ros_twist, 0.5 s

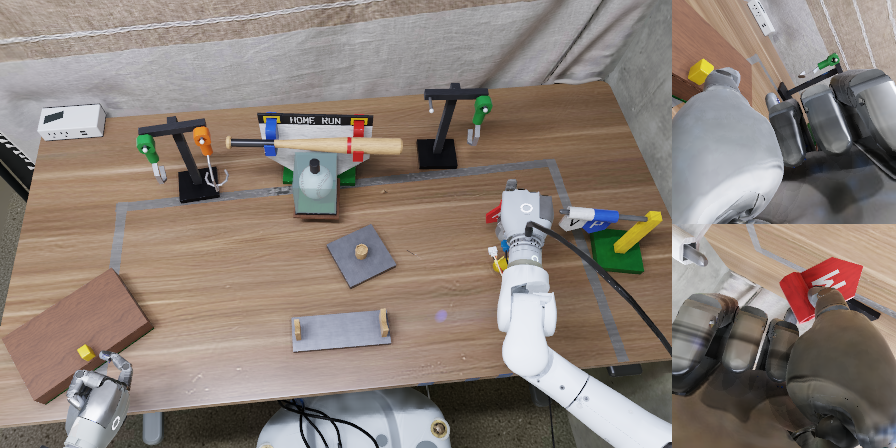R 589 -344 132, 46 -35 -82, -70 43 -57, 20, tips -47 -145 238, -45 -173 238, -21 -138 141, 0 -139 138, 20 -145 131. L 371 458 137, 84 51 -16, 53 -83 15, 37, tips -54 137 236, -52 183 236, -21 140 139, 0 142 135, 20 148 127. Camera 115 69 1030, 47 -6 -88, -13 -99 0

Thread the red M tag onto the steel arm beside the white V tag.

right_twist: {linear: {x: -0.051, y: -0.087, z: 0.046}, angular: {x: -1.04, y: 0.06, z: -0.35}}
right_gripper: {position: 0.000}
right_thumb: {thumb_x: 0.000, thumb_y: 0.000, thumb_z: 0.000}
right_index: {index_x: 0.000, index_y: 0.000, index_z: 0.000}
right_middle: {middle_x: 0.000, middle_y: 0.000, middle_z: 0.000}
right_ring: {ring_x: 0.000, ring_y: 0.000, ring_z: 0.000}
right_little: {little_x: 0.000, little_y: 0.000, little_z: 0.000}
left_twist: {linear: {x: 0.000, y: 0.000, z: 0.000}, angular: {x: 0.00, y: 0.00, z: 0.00}}
left_gripper: {position: 0.040}
left_thumb: {thumb_x: 0.000, thumb_y: 0.000, thumb_z: 0.000}
left_index: {index_x: 0.000, index_y: 0.000, index_z: 0.000}
left_middle: {middle_x: 0.000, middle_y: 0.000, middle_z: 0.000}
left_ring: {ring_x: 0.000, ring_y: 0.000, ring_z: 0.000}
left_little: {little_x: 0.000, little_y: 0.000, little_z: 0.000}
